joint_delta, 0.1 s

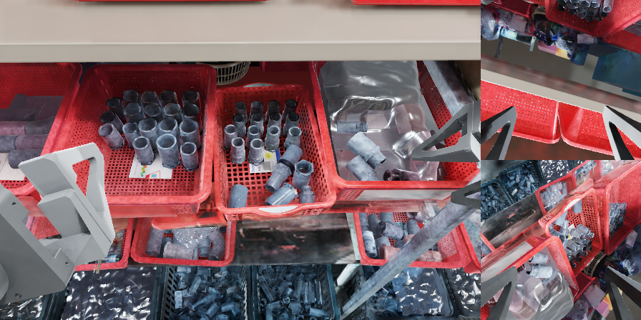R joints -1 66 42 -140 26 -32 -92, 355 -158 260, 27 57 -78, 28 73 63, 89. L joints 33 73 126 -138 20 -47 -80, 281 240 386, 92 -2 -38, -10 95 -30, 89. Camera 139 92 600, 58 -2 -81, -2 -100 1

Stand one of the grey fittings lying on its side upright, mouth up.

R488497472497507507498500
